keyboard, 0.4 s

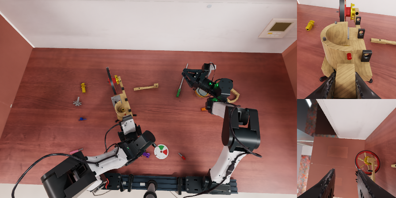R 166 727 431, -84 -7 54, -4 100 7, 29. L -113 833 231, -31 37 87, 95 3 33, 20. Camera 934, -1 93 38, 100 1 0

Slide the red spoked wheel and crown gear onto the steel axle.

L> x20
